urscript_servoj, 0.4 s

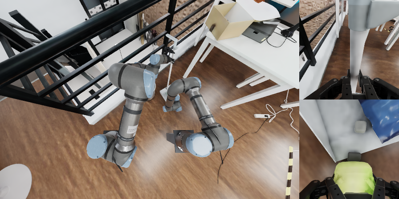R joints -79 -189 -94 12 90 -2, 444 -334 13, -1 0 -100, 20 -98 0, 71. L joints -109 -147 -79 7 64 9, 752 -242 614, 52 -64 -56, -70 -70 14, 21. Camera 78 -7 1322, 33 0 -94, -1 -100 0
servoj([-1.3862, -3.2925, -1.6447, 0.2126, 1.5705, -0.0273]) # right
rq_move(48) # right
servoj([-1.8966, -2.5596, -1.3771, 0.1176, 1.1209, 0.1613]) # left
rq_move(195) # left

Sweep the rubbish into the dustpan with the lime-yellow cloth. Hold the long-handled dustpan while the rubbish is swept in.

servoj([-1.3838, -3.2601, -1.5916, 0.1321, 1.5702, -0.0261]) # right
rq_move(77) # right
rq_move(254) # left
